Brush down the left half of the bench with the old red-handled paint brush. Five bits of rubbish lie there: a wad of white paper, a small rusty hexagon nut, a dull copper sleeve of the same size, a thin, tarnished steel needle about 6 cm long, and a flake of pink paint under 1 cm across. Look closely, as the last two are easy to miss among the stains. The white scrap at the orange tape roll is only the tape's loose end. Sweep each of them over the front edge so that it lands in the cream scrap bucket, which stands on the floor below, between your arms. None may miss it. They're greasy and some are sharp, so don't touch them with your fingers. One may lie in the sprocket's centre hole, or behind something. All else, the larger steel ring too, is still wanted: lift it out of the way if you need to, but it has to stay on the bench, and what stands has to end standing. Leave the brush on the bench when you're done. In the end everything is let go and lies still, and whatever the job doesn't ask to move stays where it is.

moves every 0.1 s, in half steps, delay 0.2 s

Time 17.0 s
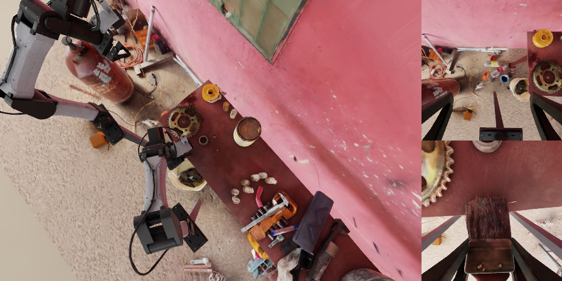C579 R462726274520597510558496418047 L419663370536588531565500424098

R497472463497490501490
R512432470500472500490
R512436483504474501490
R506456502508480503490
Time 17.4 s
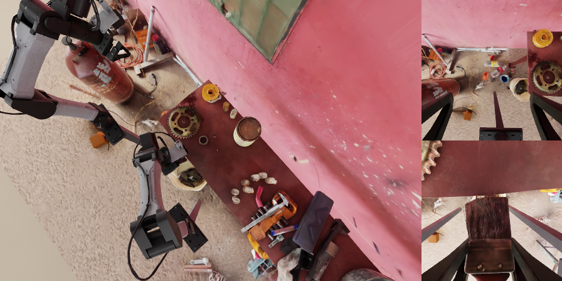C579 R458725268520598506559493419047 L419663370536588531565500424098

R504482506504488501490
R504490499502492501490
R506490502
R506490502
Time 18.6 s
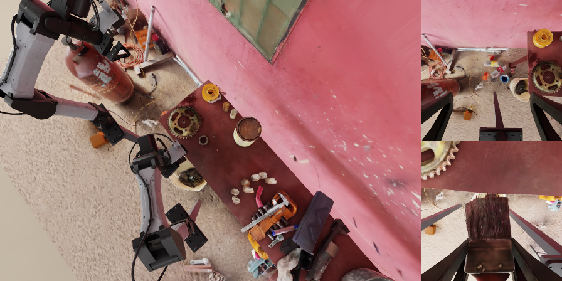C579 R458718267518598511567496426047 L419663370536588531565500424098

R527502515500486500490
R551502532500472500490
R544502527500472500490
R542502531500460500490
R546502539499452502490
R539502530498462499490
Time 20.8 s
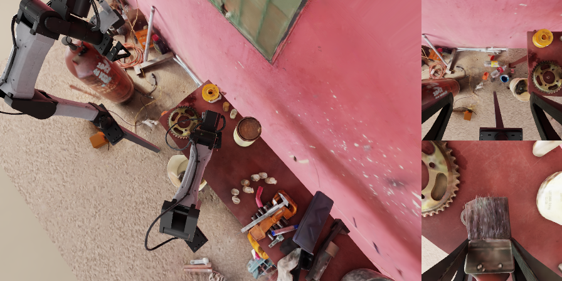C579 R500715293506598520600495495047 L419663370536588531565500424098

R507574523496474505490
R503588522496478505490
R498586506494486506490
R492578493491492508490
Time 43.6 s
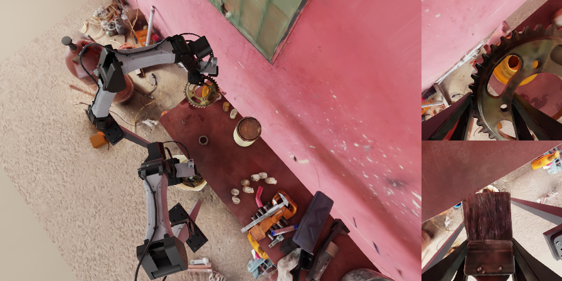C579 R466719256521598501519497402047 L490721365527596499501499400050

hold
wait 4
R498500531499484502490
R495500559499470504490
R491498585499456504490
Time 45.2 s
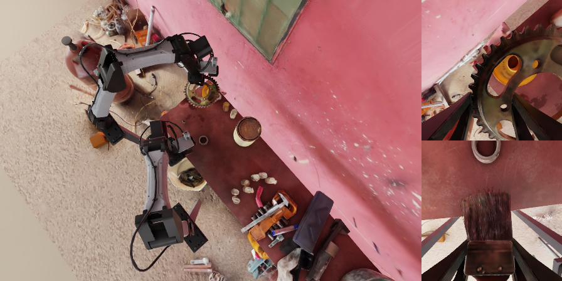C579 R464719279516598506556496417047 L490721365527596499501499400050

R497502579496458505490
R498502569497464503490
R498504569496462505490
R498504575494456504490
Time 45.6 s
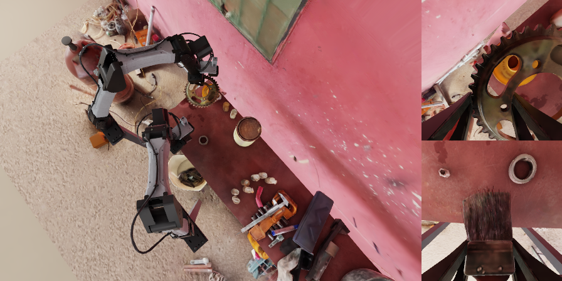C579 R464719291513599509571497429047 L490721365527596499501499400050

R499506567496464505490
R497508571494462504490
R497506577494458504490
R497508573498464506490
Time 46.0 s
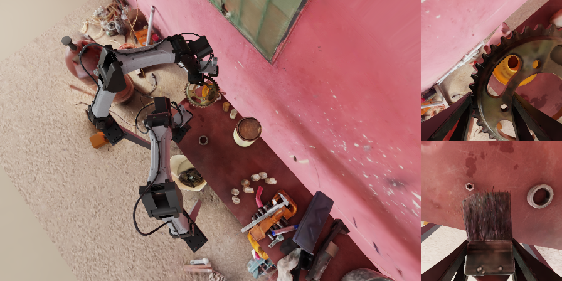C579 R464718300511599509582496443047 L490721365527596499501499400050

R500514570496460505490
R501516574494456504490
R506546565497450503490
R510578539499448504490
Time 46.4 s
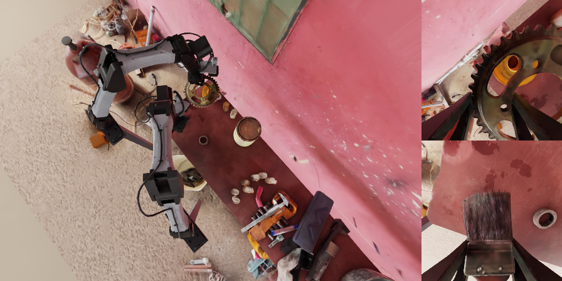C579 R464718311509599508591495459047 L490721365527596499501499400050

R508568515497458503490
R504550493491472503490
R499530491492484504490
R495522484492492504490
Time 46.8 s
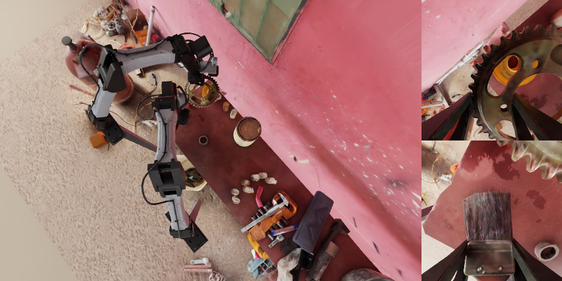C579 R465725317507599510598495480047 L490721365527596499501499400050

R496516473490496505490
R492506455490498505490
R490506435488498504490
R485506419490498505490
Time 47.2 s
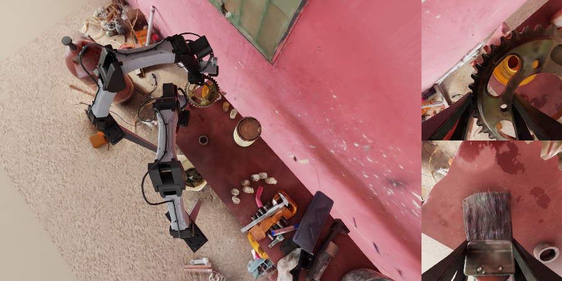C579 R465727315506600507598495483047 L490721365527596499501499400050

R484506415494498504490
R484506435496498505490
R479504436496498505490
R477504431
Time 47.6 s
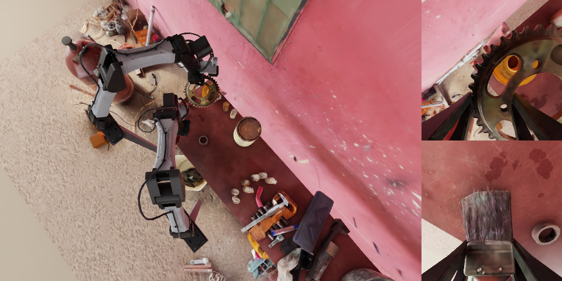C579 R466727303507600504598494483047 L490721365527596499501499400050

R478502440
R477502437
R479502432
R482502441
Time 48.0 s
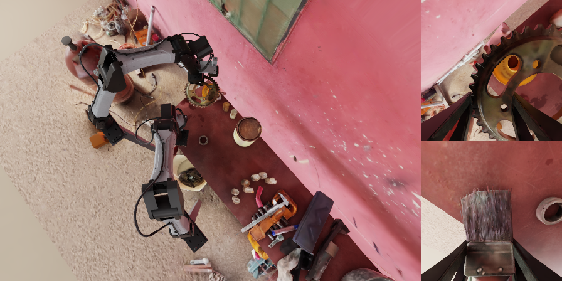C579 R464727293507600503599494484047 L490721365527596499501499400050

R480500441
R480502434
R481500443
R480500447
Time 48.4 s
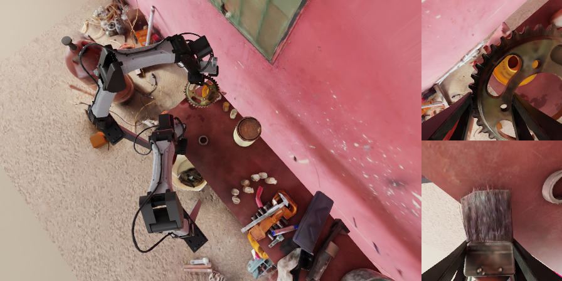C579 R463727282506600503599494484047 L490720365527596499501499400050

R481500449
R481500443
R484498465
R487466489503502505490
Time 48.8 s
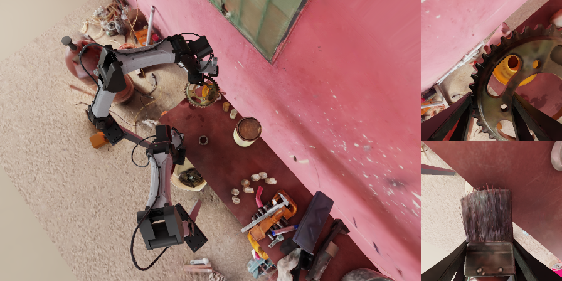C579 R462727272506600502599494485047 L490720365527596499501499400050

R489436501
R487438508504502506490
R485454525513502506490
R485476518509500505490
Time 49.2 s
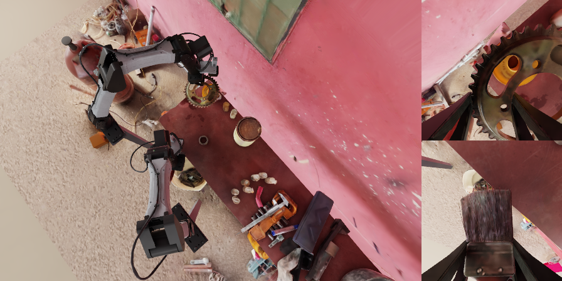C579 R462723267507600499599493484047 L490720365527596499501499400050

R487486513504500506490
R487486513504500506490
R487486513504500506490
R489488509505500504490
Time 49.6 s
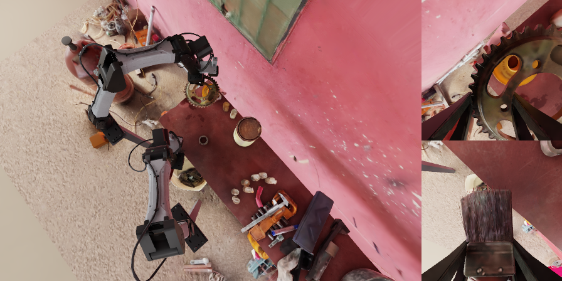C579 R461720268506600502599494484047 L490720365527596499501499400050

R492492506
R495494503
R499496504
R499496502
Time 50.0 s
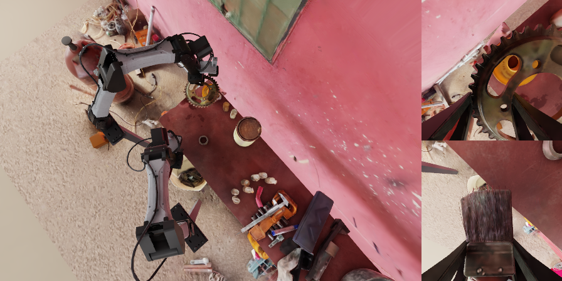C579 R460719269504600503599496484047 L490720365527596499501499400050

hold
hold
hold
hold
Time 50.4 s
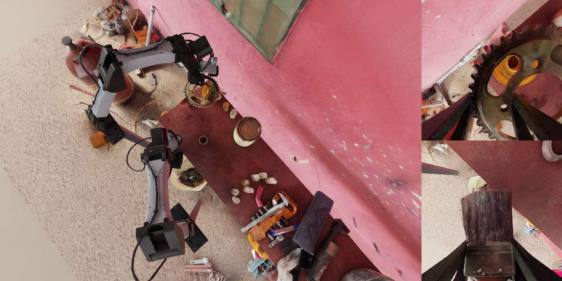C579 R460719270504600504599497484047 L490720365527596499501499400050

hold
R528506509509500499490 L484502478
R558510517516502497490 L467504453
R582516519520502496490 L450504435
R597526507517500493490 L443492418
R596532504516496491490 L452482417
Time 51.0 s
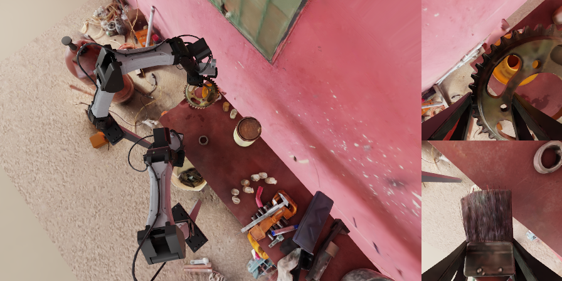C579 R463718274503599513598499481047 L487723363527596499501499400050

R592532503514494490490 L452482423501496496490
R592532503514494490490 L444490427501494498490
R591532505513494492490 L441500430500492500490
R587532504515494494490 L441504430502492501490
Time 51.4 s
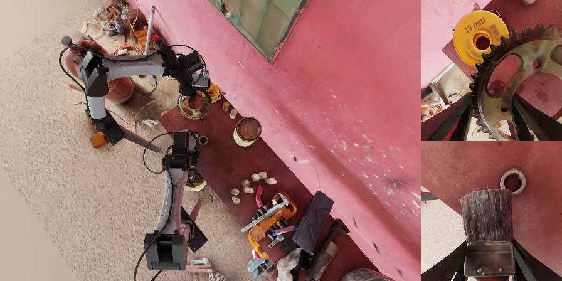C579 R480720279507595529597500478047 L480722349528596498498499400050

R583534504515494494490 L447510438502494501490
R579536503514494496490 L454516447502494501490
R577536504514492496490 L458524454501492503490
R567548501513492498490 L464536469501492503490
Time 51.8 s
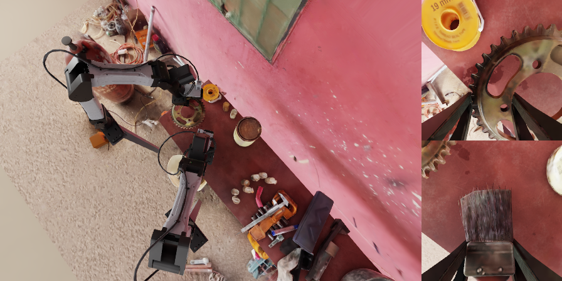C579 R496721284512590542597499475047 L473723338528596498498499400050

R554560497509492499490 L471544480501492503490
R537570489501492503490 L475544487501494503490
R524566485497494503490 L478536491503494503490
R510564482496494505490 L478534489503496505490
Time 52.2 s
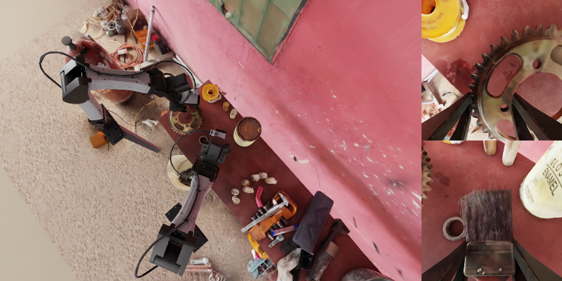C579 R506721288515583554597499475047 L471727334529596499500499400050

R503566480496494505490 L480534489
R499568478494496504490 L480536491
R497566476492498504490 L477540492501496504490
R497562476492498504490 L475542492500496506490
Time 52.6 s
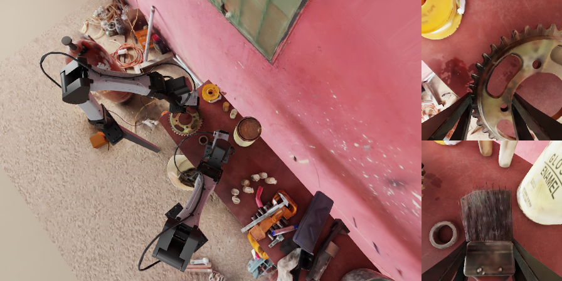C579 R509725289514580558597499477047 L470730334530595499500499400050

R497560476492498504490 L476542490499496508490
R497562476492498504490 L476542490501496509490
R498560474492498506490 L478540491502496507490
R498554474490498505490 L476540490501496509490
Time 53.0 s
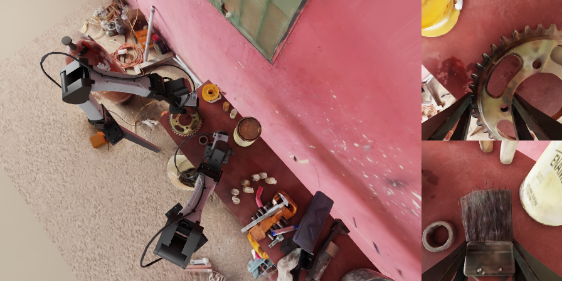C579 R509728289515579560597499477047 L470732334531595500500499400050

R498546474490498505490 L475538492501496511490
R499540477491498503490 L477534494501496511490
R499540477491500503490 L477534494499496508490
R499540477491500503490 L478534495499498508490
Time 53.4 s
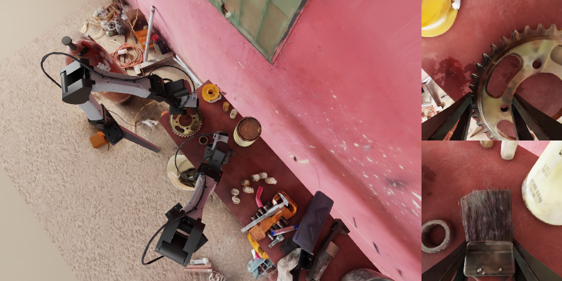C579 R509730289514579560597500478047 L470733333531595500500500400050

R498534480492500504490 L477534494501498511490
R499518489 L478528495501498509490
R499506496 L486520497500498506490
L492512499
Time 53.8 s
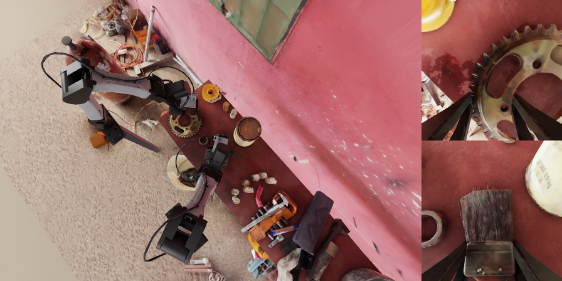C579 R509735286513581557597500478047 L468735333529596500501500400050

L499504502
hold
hold
R500500500500500500521 L500502500500500500518
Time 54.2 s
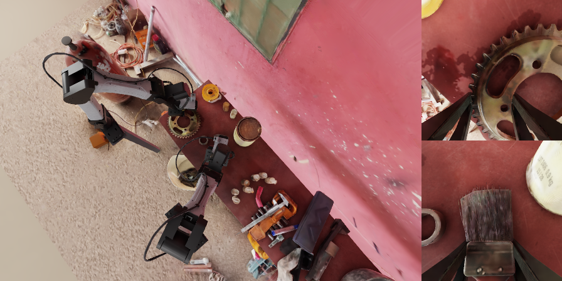C579 R509735286513581557598500478047 L467736332528596500501500400050

R500500500500500500521 L500502500500500500518
R500500500500500500518 L500502500500500500515
L493504502
L492504504
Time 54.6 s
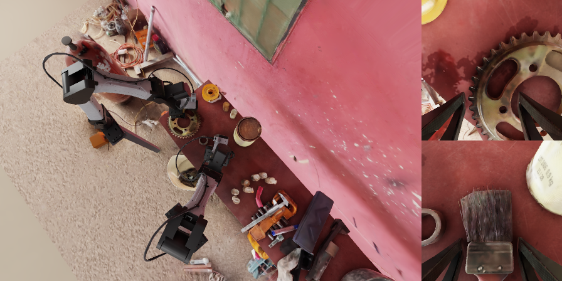C579 R509735286512581557598500478067 L468736332530595499502499400067

L492504504
L492504504
L494504504
R500482500 L494482504
R500462500 L494462504
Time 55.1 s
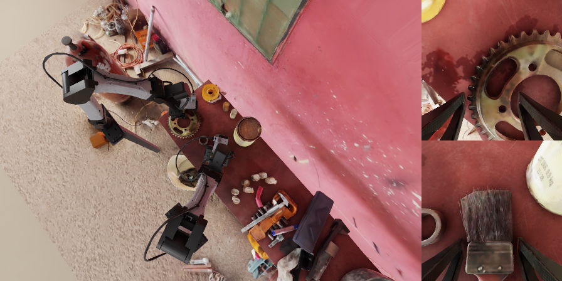C579 R509735286512581557598501478067 L468736332529596499502498400067

R501434498 L491436508
R506404506508500496500 L494412513505500491500
R511374516513500494500 L475400517506500489500
R512360515515500492500 L460400520504502489500
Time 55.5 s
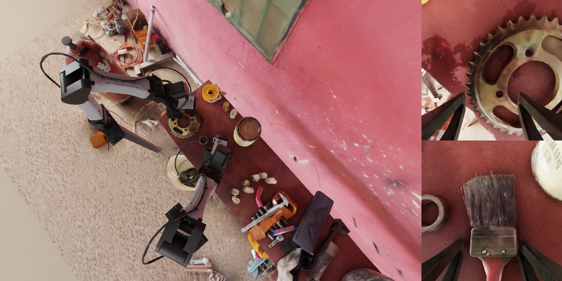C579 R507734282510585552598502478067 L464733331523597498502497400067

R509356509515500492500 L447402527503500491500
R509356505515500492500 L442406527503500491500
R509392509513500492500 L466438518503502492500
R510426514513500494500 L492464512503504492500
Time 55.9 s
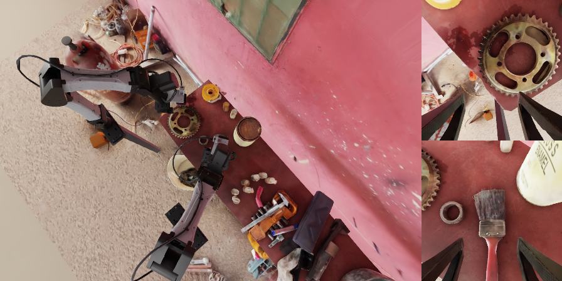C579 R507718280510585552597502478067 L455717333525597499503498400067

R507458511508500494500 L504486506501504496500
R506466508508500496500 L504490506
R505466510508500496500 L504490506
R505466510508500496500 L506490506
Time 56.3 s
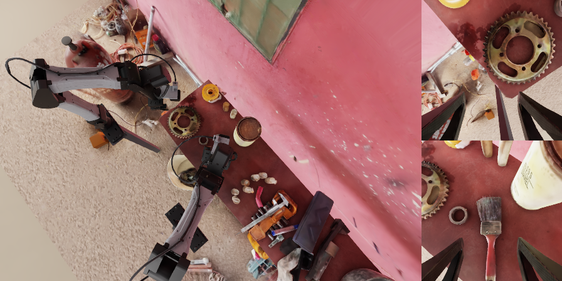C579 R507711280511584554597501478067 L451713334526596500502500400067

R504468508508500496500 L504492506
R503476505505500497500 L503494503
R501488503
R501496503
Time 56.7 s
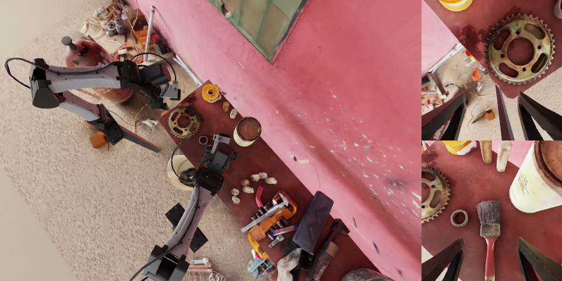C579 R508708281512582556597501478067 L452711335527596500501500400067

hold
hold
hold
hold
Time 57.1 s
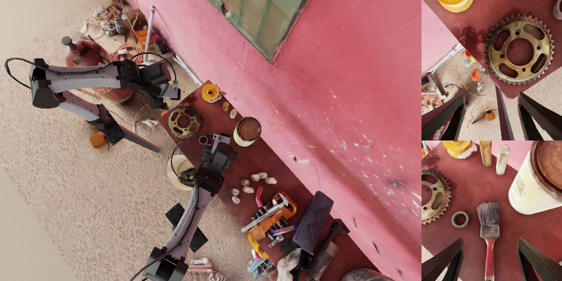C579 R508707282513581557597500478067 L452711335528596500501500400067

hold
hold
hold
hold
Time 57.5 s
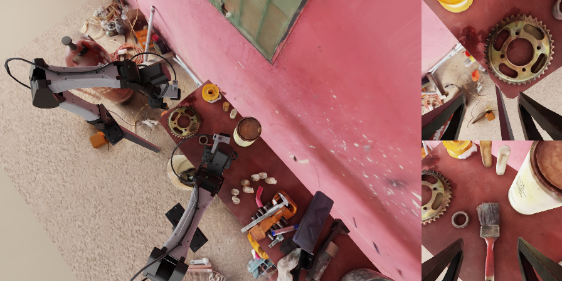C579 R508707282513581557597500478067 L452711335528596500501500400067

hold
hold
hold
hold
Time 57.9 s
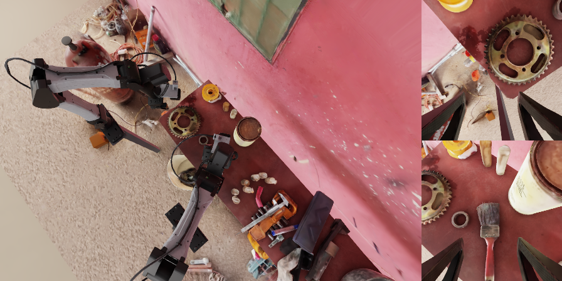C579 R508706282513581557597500478067 L452711335528596500501500400067

hold
hold
hold
hold
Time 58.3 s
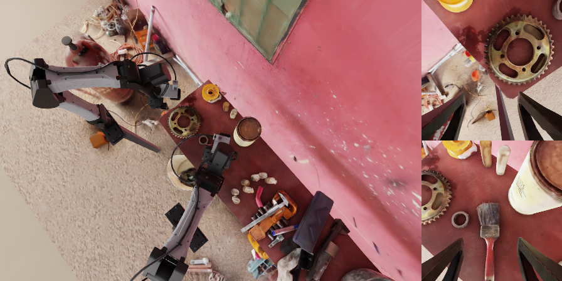C579 R508706282513581557597500478067 L452711335528596500501500400067

done
